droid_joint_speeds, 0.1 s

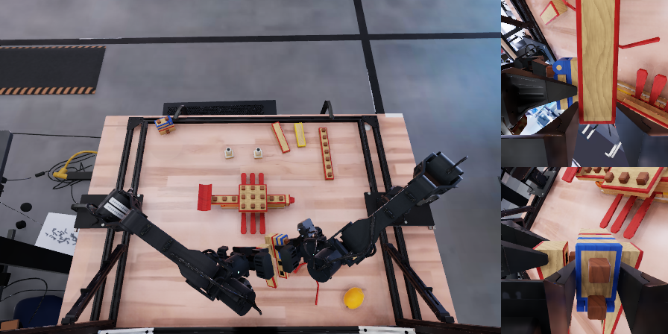R joints 36 94 62 -22 38 89, -150 -77 153, 22 74 -64, 48 -65 -58, 31. L joints -34 122 104 -47 -50 69, -164 -15 171, 48 -66 -58, 22 73 -64, 31. Camera -301 15 1024, 42 0 -91, -1 -100 0

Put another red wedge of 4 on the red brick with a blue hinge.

[0.00, 0.00, 0.00, 0.00, 0.00, 0.00, 1.00, 0.02, 0.00, -0.03, 0.04, 0.01, 0.03, 1.00]
